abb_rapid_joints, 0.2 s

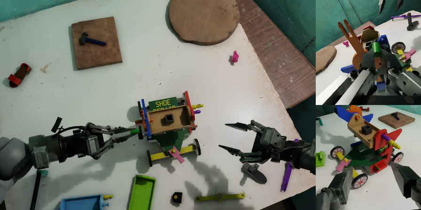R joints -2 15 -58 123 52 -4 -17, 377 -30 157, 30 84 -46, 95 -28 10, 60. L joints 8 2 57 -106 -44 -44 34, 366 216 187, 34 -91 -24, -88 -22 -41, 11. Camera 183 140 922, 33 2 -94, 6 -100 0
T_ROB_R: MoveAbsJ [-2.2,14.7,-58.0,122.9,52.1,-3.9,-16.9], vmax, fine, tool0;
T_ROB_R: g_MoveTo 59.5;
T_ROB_L: MoveAbsJ [8.5,2.2,57.3,-106.1,-44.3,-44.2,33.5], vmax, fine, tool0;
T_ROB_L: g_MoveTo 11.3;

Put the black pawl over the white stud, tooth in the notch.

T_ROB_L: MoveAbsJ [8.4,2.1,57.2,-106.3,-44.3,-43.9,33.3], vmax, fine, tool0;
T_ROB_L: g_MoveTo 0.0;
